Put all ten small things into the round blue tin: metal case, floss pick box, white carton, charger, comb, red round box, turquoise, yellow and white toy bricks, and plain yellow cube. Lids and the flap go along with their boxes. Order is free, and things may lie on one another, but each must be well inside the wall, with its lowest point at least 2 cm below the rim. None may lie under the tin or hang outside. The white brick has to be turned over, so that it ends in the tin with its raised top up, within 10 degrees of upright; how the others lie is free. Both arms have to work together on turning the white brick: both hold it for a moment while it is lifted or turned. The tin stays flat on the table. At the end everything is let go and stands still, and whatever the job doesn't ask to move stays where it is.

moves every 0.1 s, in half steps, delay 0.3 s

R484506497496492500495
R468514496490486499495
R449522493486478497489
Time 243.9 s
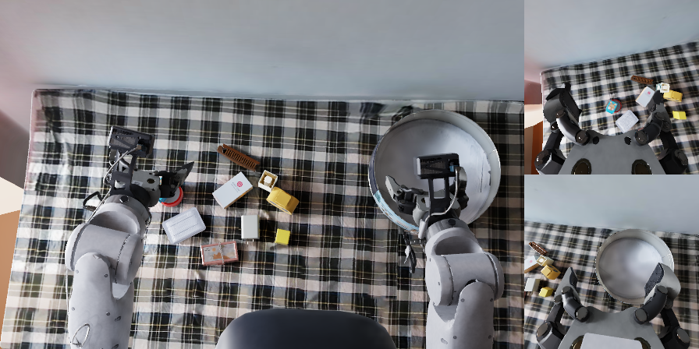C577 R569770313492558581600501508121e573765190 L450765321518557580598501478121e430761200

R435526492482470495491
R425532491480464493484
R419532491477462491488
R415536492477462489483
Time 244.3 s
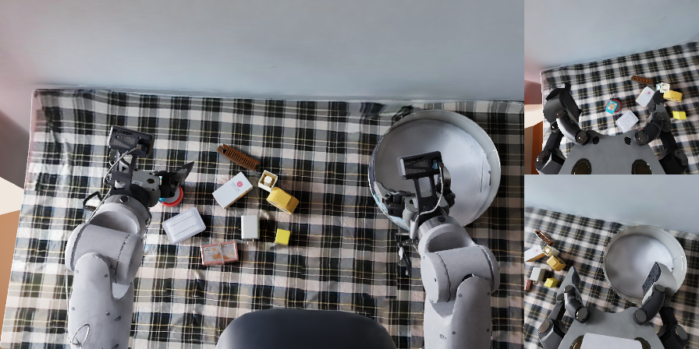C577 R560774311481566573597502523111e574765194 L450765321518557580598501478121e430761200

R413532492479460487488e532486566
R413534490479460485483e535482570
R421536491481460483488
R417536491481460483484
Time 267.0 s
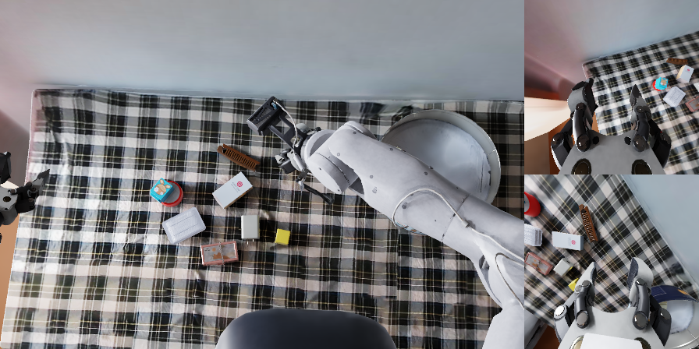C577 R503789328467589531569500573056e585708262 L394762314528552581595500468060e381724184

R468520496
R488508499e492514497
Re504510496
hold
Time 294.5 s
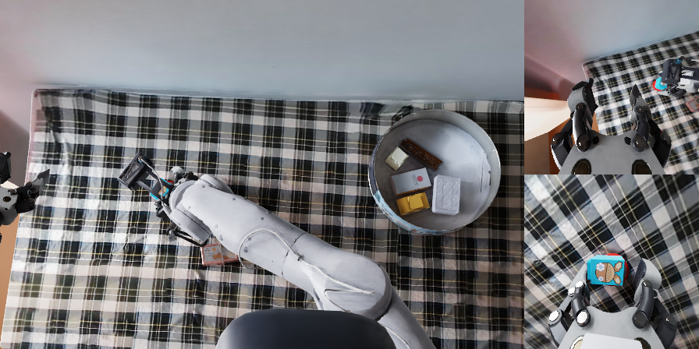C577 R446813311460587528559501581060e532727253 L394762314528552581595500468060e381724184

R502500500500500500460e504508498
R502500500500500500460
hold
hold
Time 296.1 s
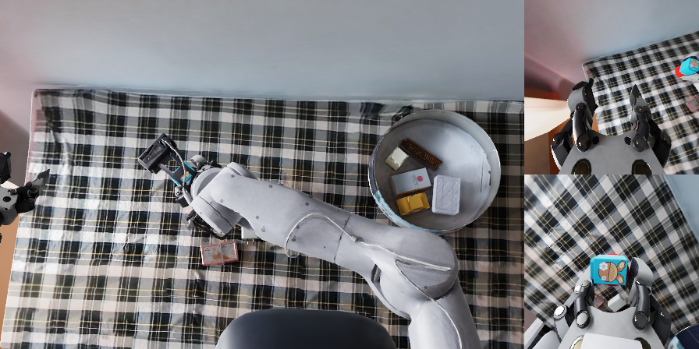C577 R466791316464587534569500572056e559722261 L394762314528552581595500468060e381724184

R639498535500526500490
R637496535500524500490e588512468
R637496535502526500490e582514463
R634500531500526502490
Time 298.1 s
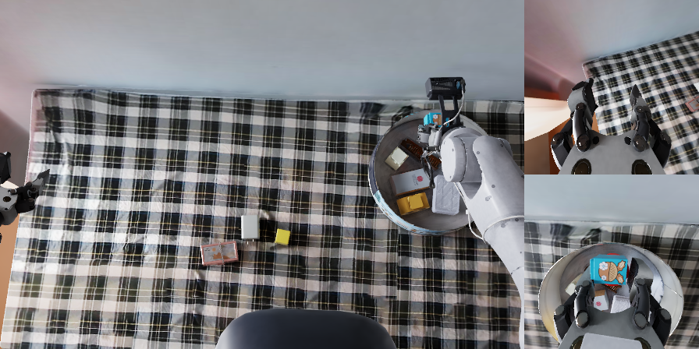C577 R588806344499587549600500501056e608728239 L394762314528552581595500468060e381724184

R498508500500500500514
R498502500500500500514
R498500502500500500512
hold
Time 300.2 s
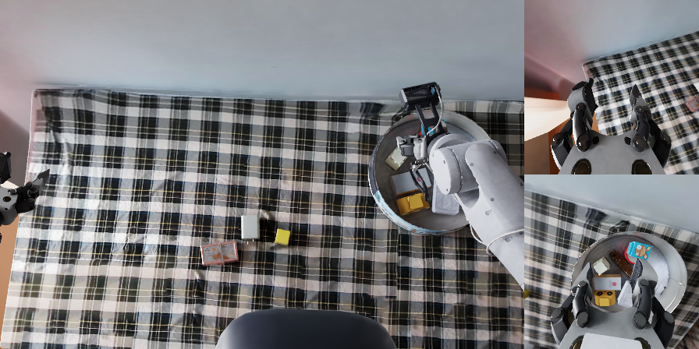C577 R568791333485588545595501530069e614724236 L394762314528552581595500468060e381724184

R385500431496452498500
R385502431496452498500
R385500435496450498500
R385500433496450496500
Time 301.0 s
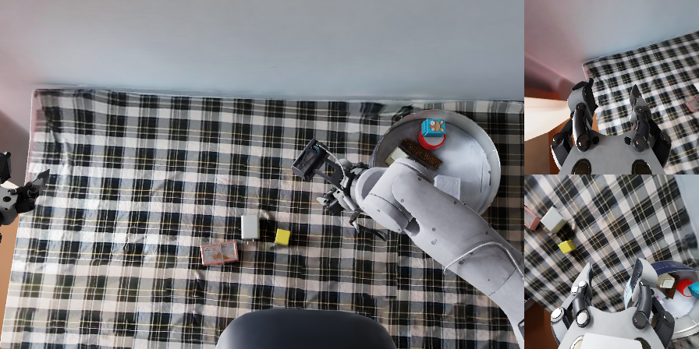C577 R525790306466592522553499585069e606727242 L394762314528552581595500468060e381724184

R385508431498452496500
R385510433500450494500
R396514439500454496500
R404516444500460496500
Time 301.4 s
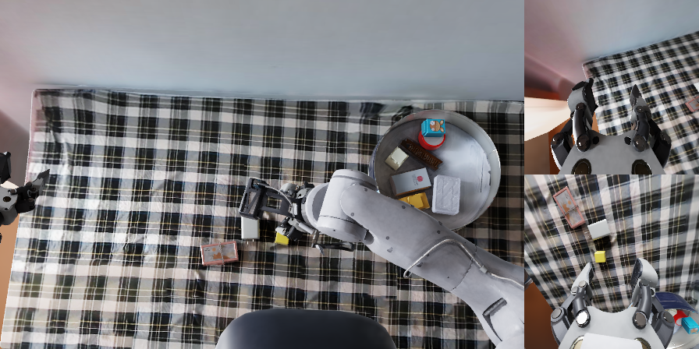C577 R502791293463593507520500598069e593730249 L394762314528552581595500468060e381724184

R429518459500470496500
R446516468500478498500
R473512486500490500500
R489506493e494492506
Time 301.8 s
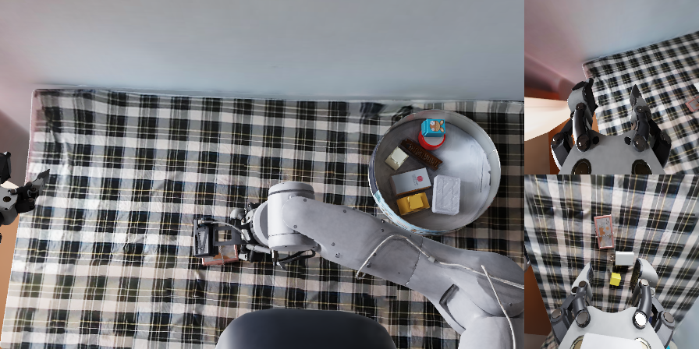C577 R483794282466594497491500600069e580731255 L394762314528552581595500468060e381724184

R500504498e500492506
hold
hold
hold
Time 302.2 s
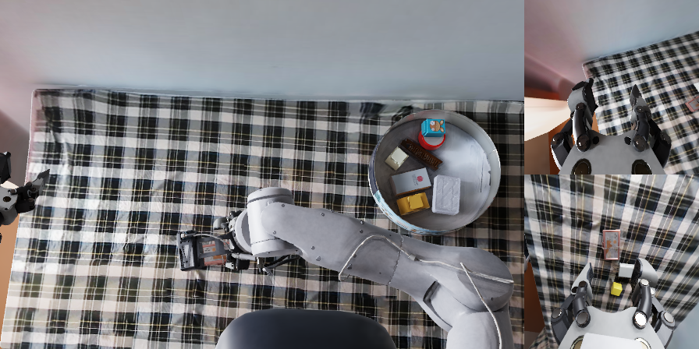C577 R480795280466594495486500599069e575731256 L394762314528552581595500468060e381724184

hold
R496520496
R490538497500500498500
R479562491
R469572488
R475562486
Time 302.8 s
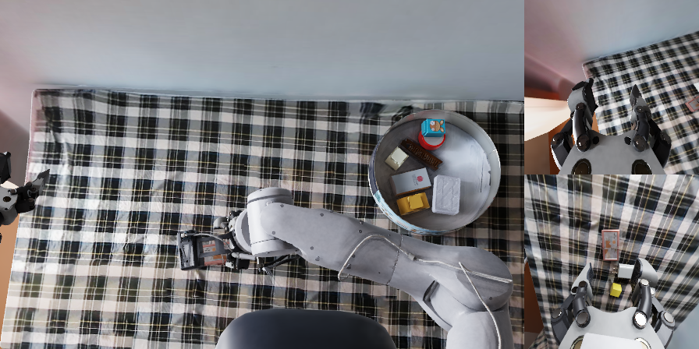C577 R479799280466594496487500599069e573732256 L394762314528552581595500468060e381724184

R481546489
R490528495
R496516494
R498506496500500500460
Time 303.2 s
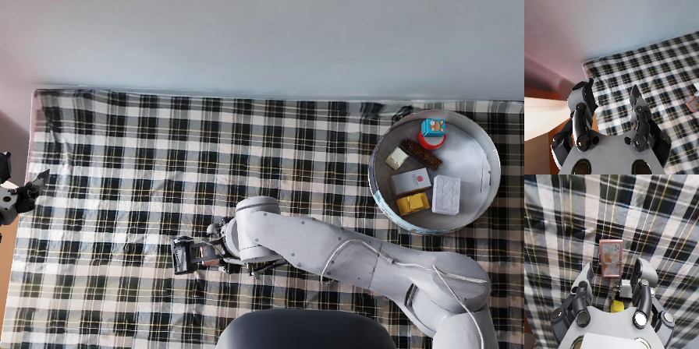C577 R475811279466594496487500599069e568736254 L394762314528552581595500468060e381724184

R498502498500500500460
R498502498500500500460
R498502498500500500460
R498500498500500500460
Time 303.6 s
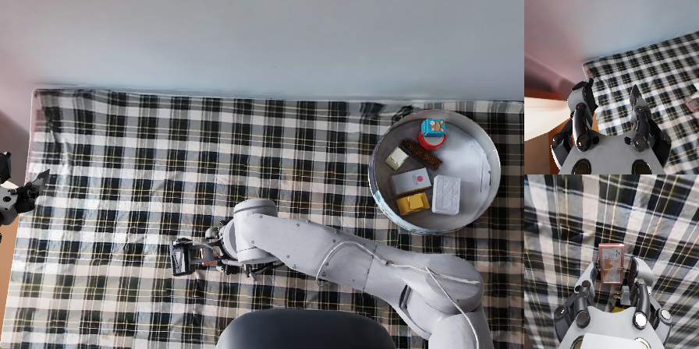C577 R474813279467594495487500599042e567737254 L394762314528552581595500468060e381724184

R500500498500500500460
R500502498
hold
hold
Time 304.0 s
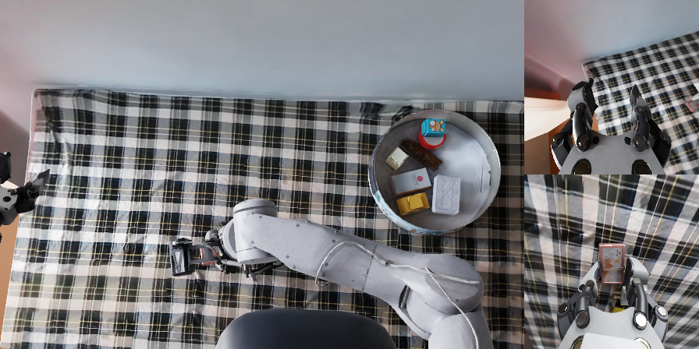C577 R474813279467594496487500599042e567736254 L394762314528552581595500468060e381724184

hold
R498476500
R498454500
R515420511500504502490
R537402518502510502490
R578412531504520502490
R609430537502526502490
R635460543502532500490
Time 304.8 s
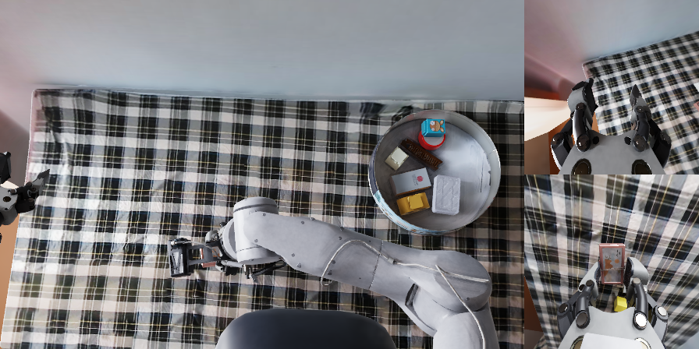C577 R477800278467594495490501600042e574733254 L394762314528552581595500468060e381724184

R639474543502534500490
R641488539500534498490
R641494539500534500490
R643496539500534500490
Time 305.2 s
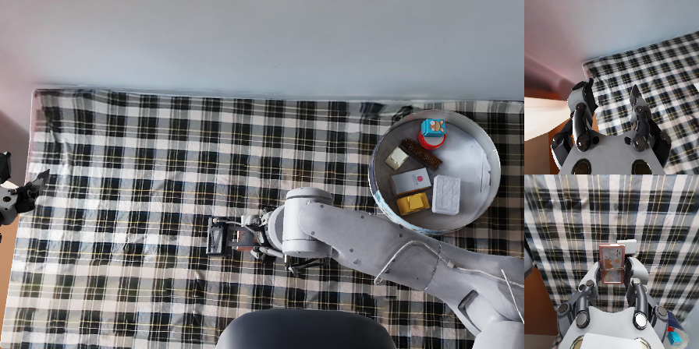C577 R501791285466594503511501599042e593729250 L394762314528552581595500468060e381724184

R645496539500536498490
R641496539502536500490
R641496537502534500490
R643496535500534498490
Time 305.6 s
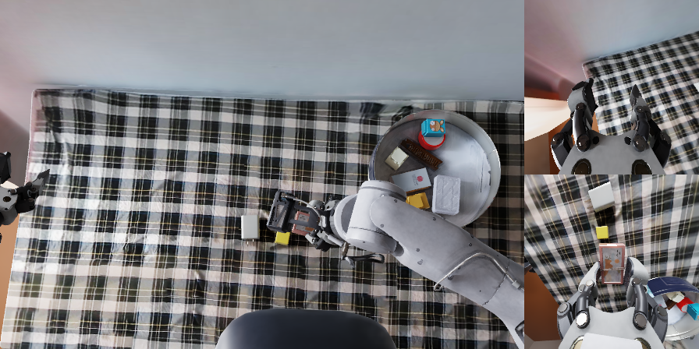C577 R528790292468594510534501594042e611724239 L394762314528552581595500468060e381724184

R645496537500536498490
R643498539502534500490
R645500537502534500490
R643510535500536498490e519494459
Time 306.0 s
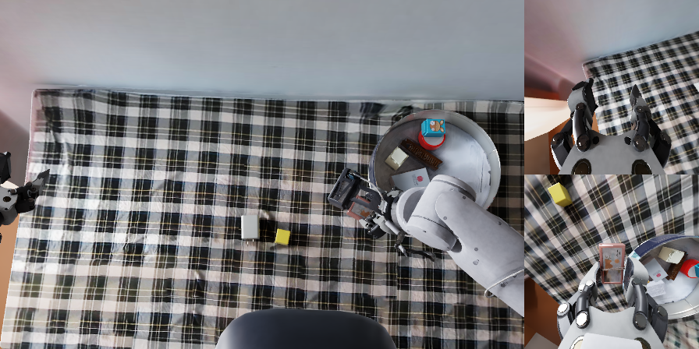C577 R555790298472594517555501584042e621719227 L394762314528552581595500468060e381724184

R641518535500534498490e512502467
R614540527500528500490
R592554522502522500490
R547554511500512500490
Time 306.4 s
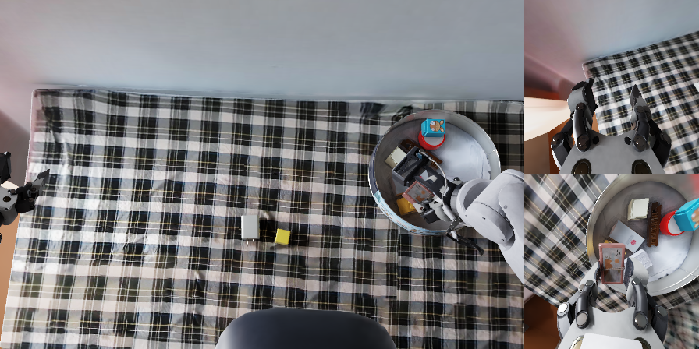C577 R583793305477594524573501569042e626717220 L394762314528552581595500468060e381724184

R516548503
R496530502
R498516500
R498504502500500500514
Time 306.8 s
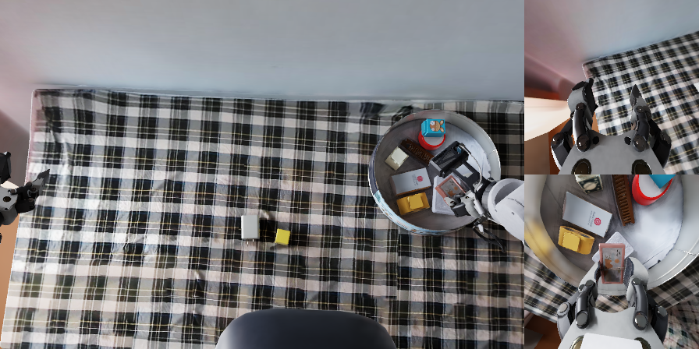C577 R595804308480594526580500561042e626719219 L394762314528552581595500468060e381724184

R500500502500500500514
R500498504502500500512
R500496504
R500496502
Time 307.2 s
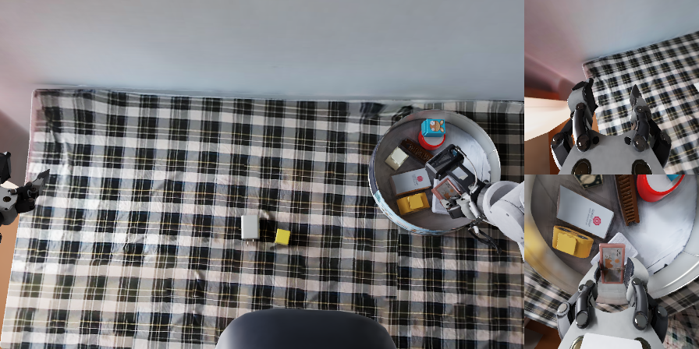C577 R594806308480594526580501561052e625720219 L394762314528552581595500468060e381724184

R500496502
R502498502
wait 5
R498474502
R496450502500498502500
R462432497502490502500
R431430485502482500500
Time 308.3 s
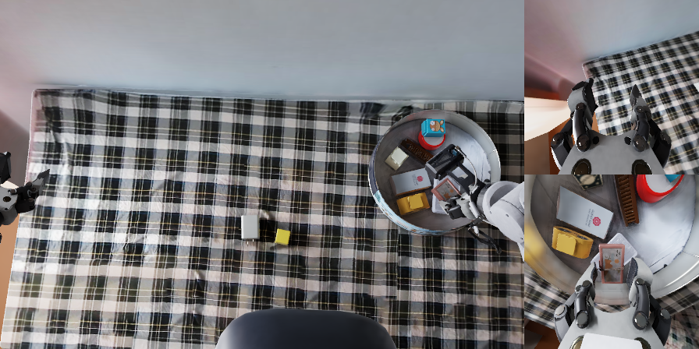C577 R594805307480594526579500561055e625719219 L394762314528552581595500468060e381724184

R388446475502474502500
R372464470502470502500
R359484463500466500500
R355494461500464500500
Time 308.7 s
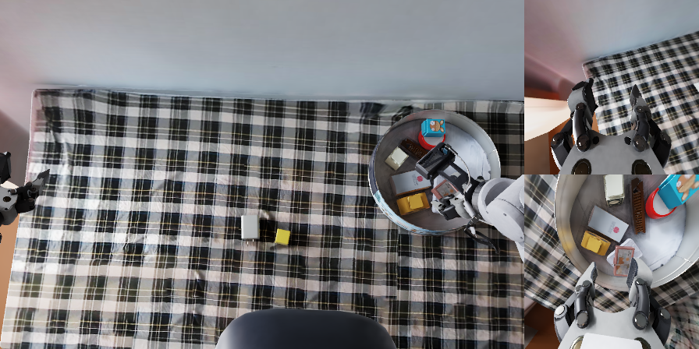C577 R582792305477594524573500569055e626717219 L394762314528552581595500468060e381724184

R353500462498464502500e461546543
R353502462498466502500e451550547
R349506460500466504500
R351508460500464502500
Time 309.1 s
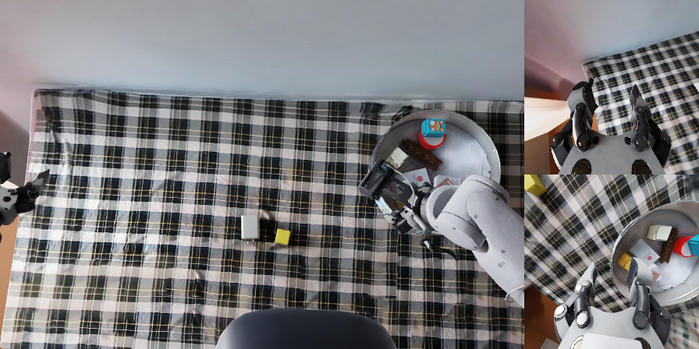C577 R555790298473594518554500584055e621722226 L394762314528552581595500468060e381724184

R363516461498468500500
R374516466500470502500
R404518472500478502500
R428520479498484500500
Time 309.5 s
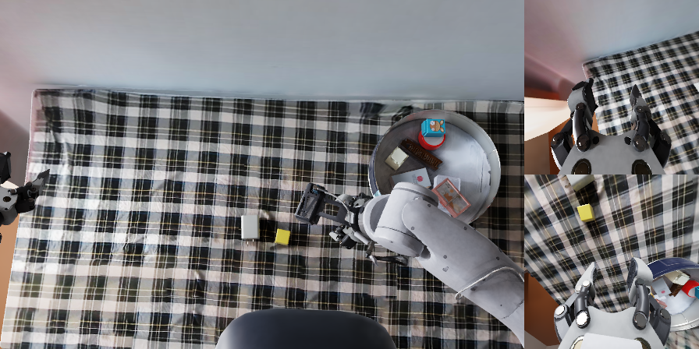C577 R527792291468594511534500594055e610730235 L394762314528552581595500468060e381724184

R463514488498492500500
R486504493
Re502492504
hold
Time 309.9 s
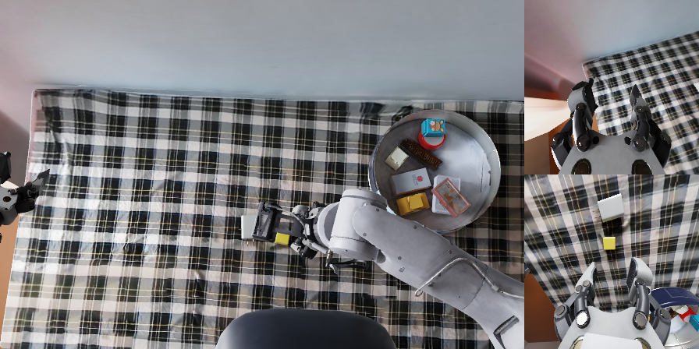C577 R513795287467594507523501597055e602733241 L394762314528552581595500468060e381724184

hold
hold
hold
R494522500
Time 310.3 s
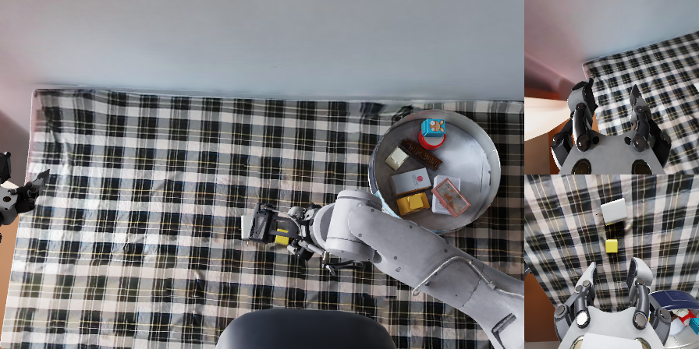C577 R512795286467594507522501597055e601733242 L394762314528552581595500468060e381724184

R488542501
R478564497
R472574498500500498500
R474564498
R478548495
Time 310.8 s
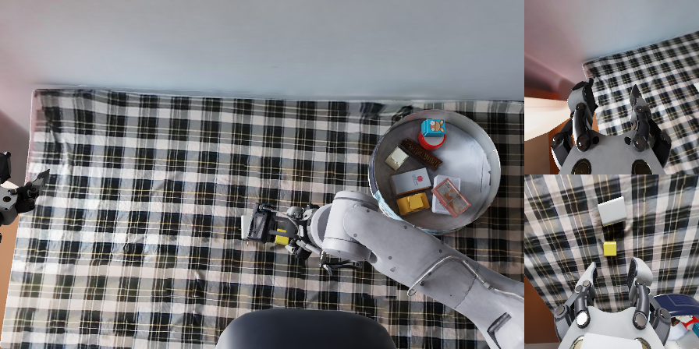C577 R511802288467594508523500597055e599735242 L394762314528552581595500468060e381724184

R488528499
R496516496
R498506498500500500460
R498504498500500500460
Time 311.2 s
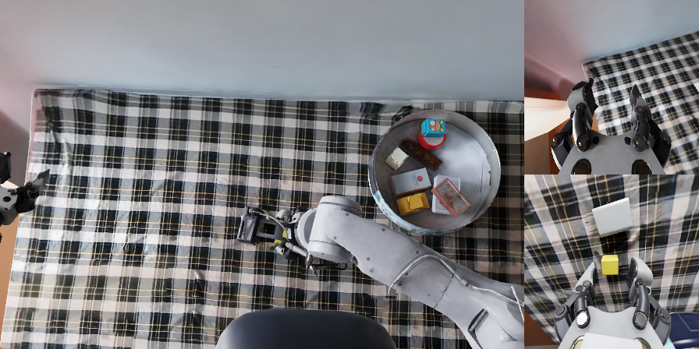C577 R507812288468594508523500597055e594739242 L394762314528552581595500468060e381724184

R496502498500500500460
R498502498500500500472
R498502498500500500472
R498502498500500500472
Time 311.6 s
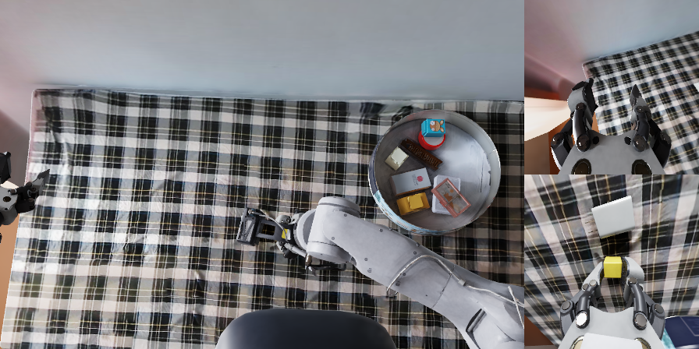C577 R507813288467594508524500597029e594739242 L394762314528552581595500468060e381724184

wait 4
R500480498
R500458498
R513428509500504502490
R526408522502508502490
R563414540504516502490
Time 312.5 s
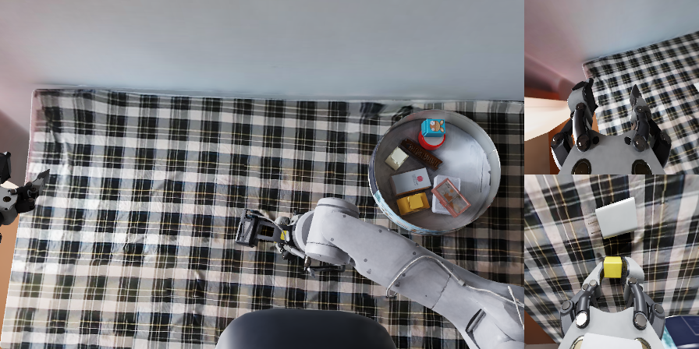C577 R506810286468594507523501597029e595738242 L394762314528552581595500468060e381724184

R589424550502520502490
R616450558502526498490
R620466562504528500490
R624482560502528500490
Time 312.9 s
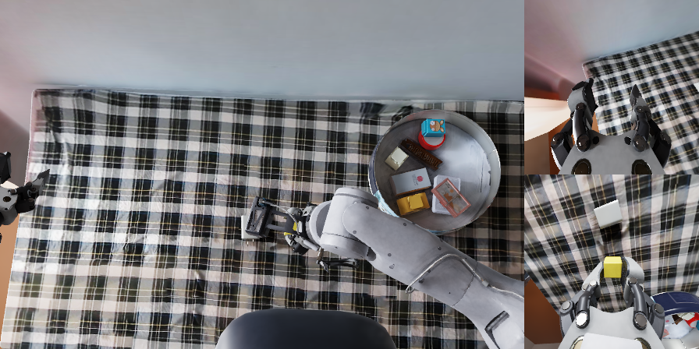C577 R517795291468594509532502595029e602733241 L394762314528552581595500468060e381724184

R626490560502528500490
R626496560502530500490
R626500560500530498490
R622510558500528498490
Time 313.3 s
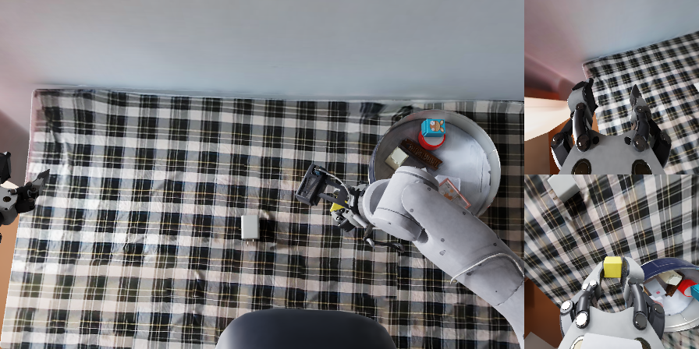C577 R540791302470594516549501587029e612727235 L394762314528552581595500468060e381724184

R618516556502528500490
R597534544502522500490
R574548533500516500490
R537550516500510500490
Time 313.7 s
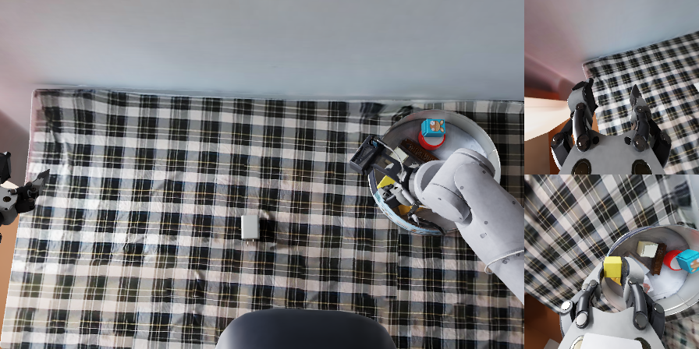C577 R564794313474594521565501576029e616725232 L394762314528552581595500468060e381724184

R510544505
R498528498
R500514500
R500504502500500500514
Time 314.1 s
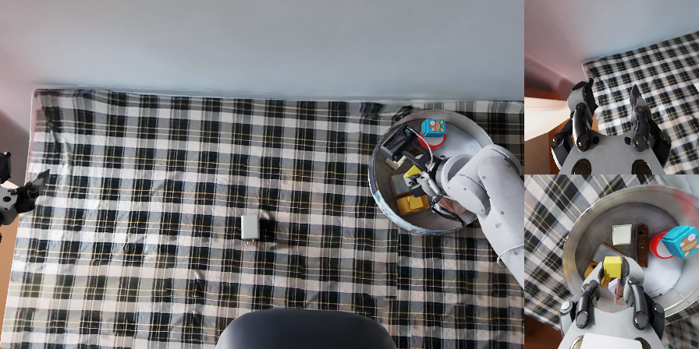C577 R573803318476594524571500571029e616726231 L394762314528552581595500468060e381724184

R498500502500500500514
R498498502500500500511
hold
R502496502
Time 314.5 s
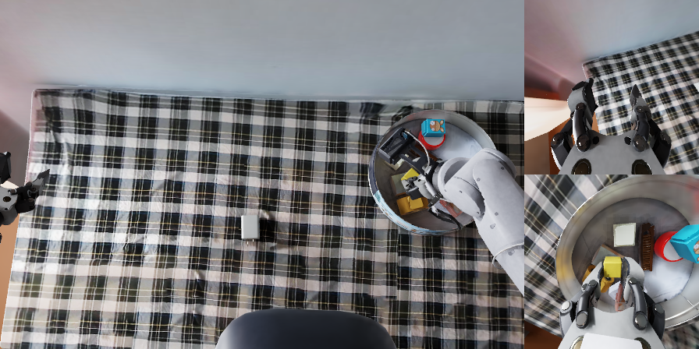C577 R573805317476594524571500571038e616727231 L394762314528552581595500468060e381724184

R502496502
R500496502
R500496502
R500496502
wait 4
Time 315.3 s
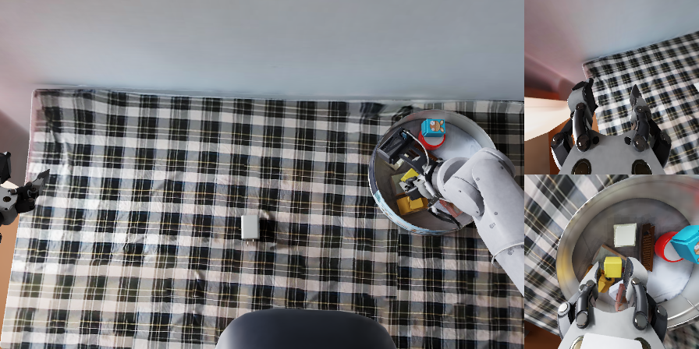C577 R573805317476594523571500571040e616726231 L394762314528552581595500468060e381724184

R500478502
R498458502502498502500
R474442496504504504500
R449438481502510502500
R410450468504512504509
R389464459506516506509
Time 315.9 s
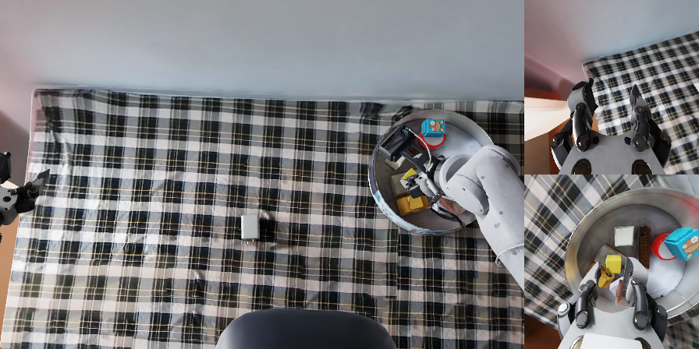C577 R572798317476594524572501569040e617725231 L394762314528552581595500468060e381724184

R378484450506516506510
R374492448506516506506
R370502444504516506509e457550515
R368504445504514506506e443554522
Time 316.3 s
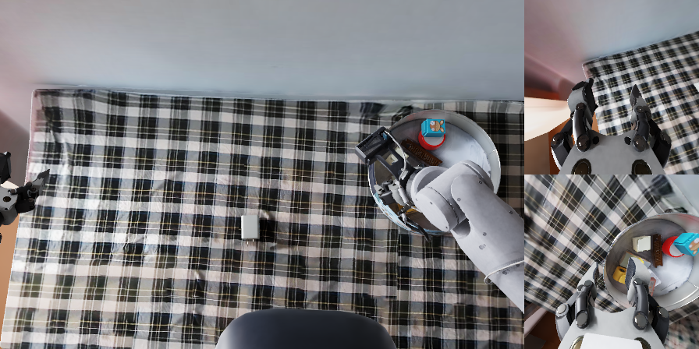C577 R552790311478592532581500558050e616727230 L394762314528552581595500468060e381724184

R364506445505514508509
R366506447504516506506
R366510445504516504509
R364510445504514506506
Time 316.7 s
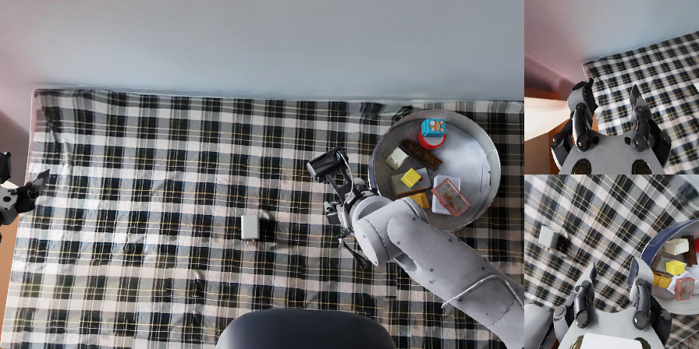C577 R529790302481590540589499545060e606736234 L394762314528552581595500468060e381724184

R378514448504512506508
R393518455504512504505e390576473
R415524461500510502505
R429524461496508504500
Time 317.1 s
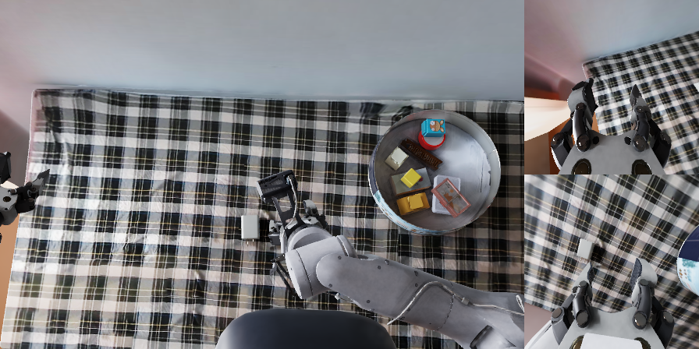C577 R505791293484587547595500532069e590745238 L394762314528552581595500468060e381724184

R465512482
R483506489
hold
hold
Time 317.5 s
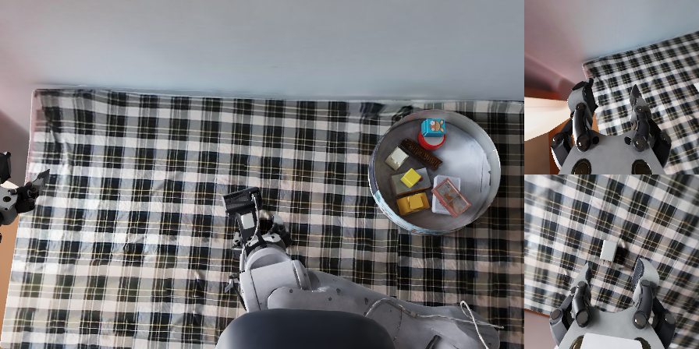C577 R492795287486586548596500526073e576754234 L394762314528552581595500468060e381724184

hold
R494520506
R493540513
R493564520496502500500e467532450
R492574527e454536443
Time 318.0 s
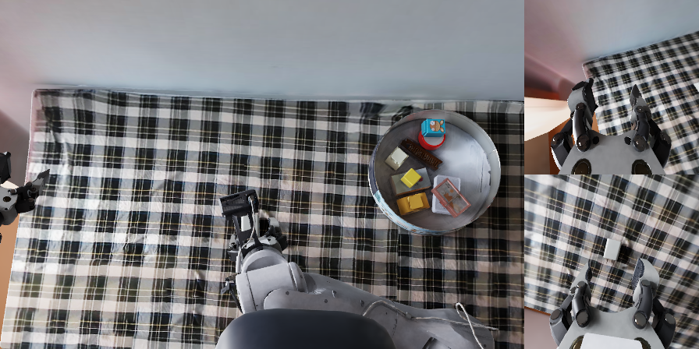C577 R492796288486586549596500526073e573756231 L394762314528552581595500468060e381724184

R493566516496504500500
R495552510
R494528506
R498516500e478512471
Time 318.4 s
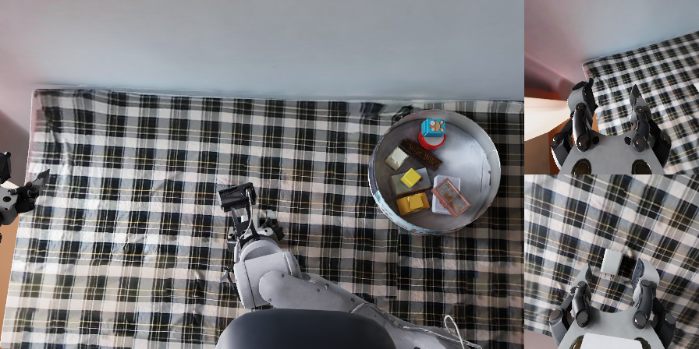C577 R491809293487587548597500526073e568760225 L394762314528552581595500468060e381724184

R498506500500502502460e482512473
R497506492496502502460
R498502498498500500460
R498500500500500500460
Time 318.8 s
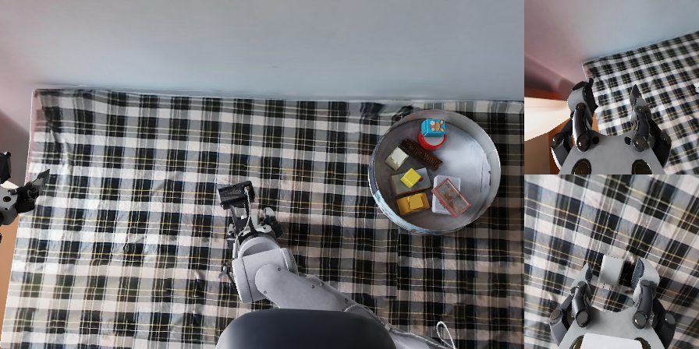C577 R490812294487587548597500525062e565761222 L394762314528552581595500468060e381724184

R500500500500500500462
R500500500500500500462
R500500500500500500462
hold
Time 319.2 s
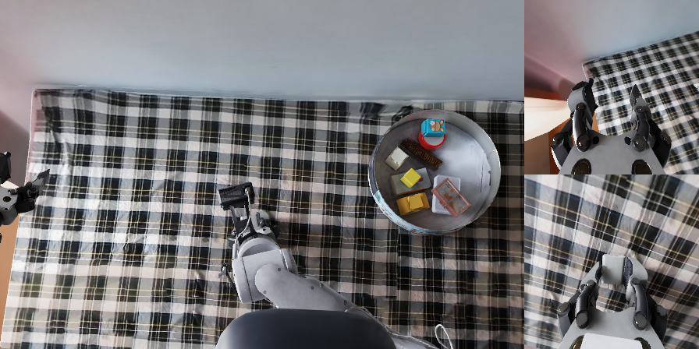C577 R490813294487587548597501525039e564762221 L394762314528552581595500468060e381724184

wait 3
R500478500
R502454502
R519422513504502500490
R535408518e513496507
R572416533504506500490e528498496
R603436539500510502490
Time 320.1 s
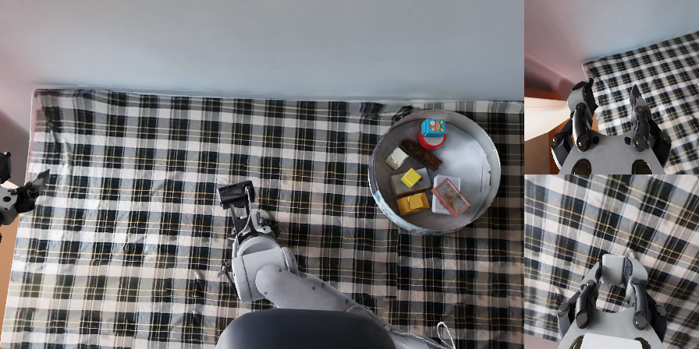C577 R491805294488588547597501524039e566761222 L394762314528552581595500468060e381724184

R627462546502512500490
R634476551502512500490
R638490549502510498490
R638496549502512498490
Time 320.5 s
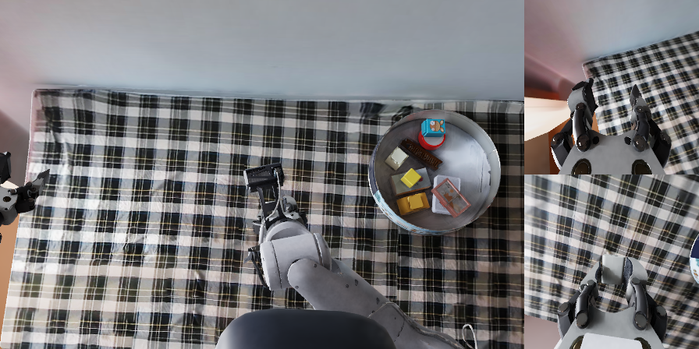C577 R509791301489587548598501520039e574760223 L394762314528552581595500468060e381724184

R637500547500512498490
R637500547500512498490
R639502547500512498490e568470494
R639502545500512498490e566466496
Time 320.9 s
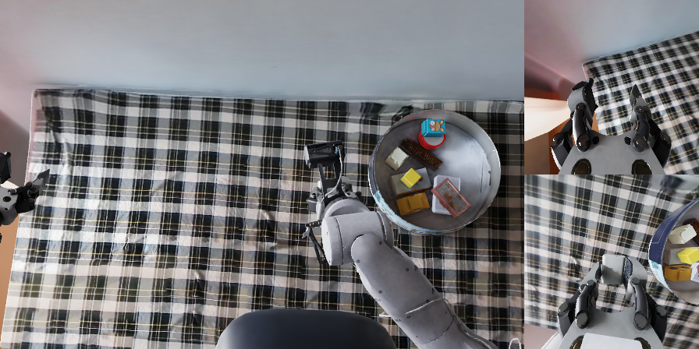C577 R535790310492587549599501514039e588756221 L394762314528552581595500468060e381724184

R646498549502512496490
R642496549502512498490
R639498547500512498490
R639500547500512498490
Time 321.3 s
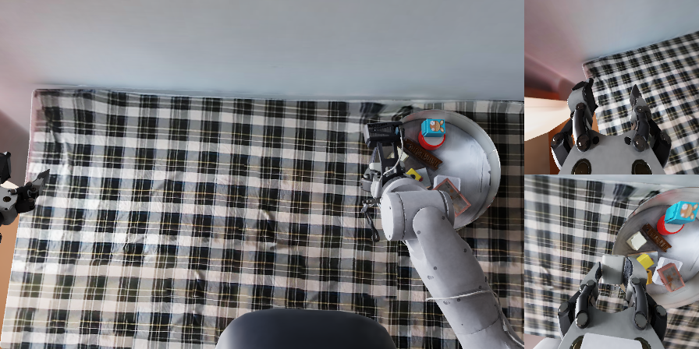C577 R561790320495587549600501507039e598751220 L394762314528552581595500468060e381724184

R631520545502512498490
R627538542500512498490
R588568524498508500490e503492512
R553582517500506500490
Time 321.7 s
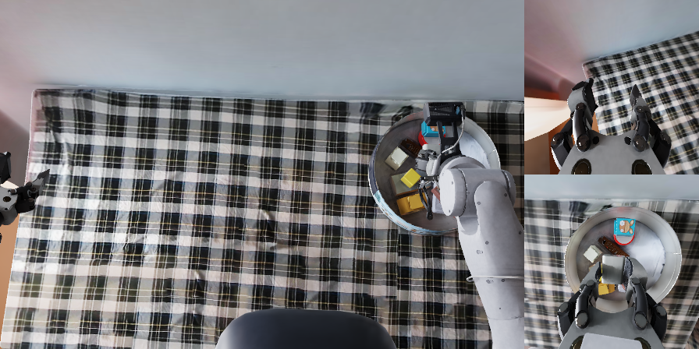C577 R588791330499586551600501500039e603747221 L394762314528552581595500468060e381724184

R520576501
R502558498
R496534498
R496524496
